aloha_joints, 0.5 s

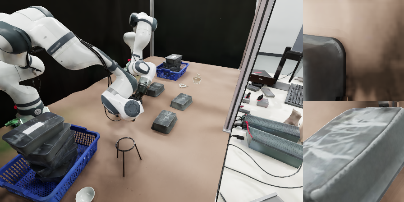R joints -8 38 26 -113 27 113 -108, 400 -250 55, -61 48 -62, 79 39 -48, 88. L joints -39 47 -19 -100 -106 162 -125, 379 -99 19, -1 -76 -64, 3 64 -76, 0. Camera 948 -853 630, -42 75 -51, 87 49 0
[-0.679, 0.826, -0.338, -1.752, -1.844, 2.821, -2.180, 0.00, -0.145, 0.670, 0.453, -1.976, 0.469, 1.980, -1.876, 1.00]

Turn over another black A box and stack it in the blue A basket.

[-0.670, 0.819, -0.352, -1.761, -1.837, 2.790, -2.191, 0.00, -0.103, 0.661, 0.429, -1.973, 0.615, 1.974, -1.496, 1.00]
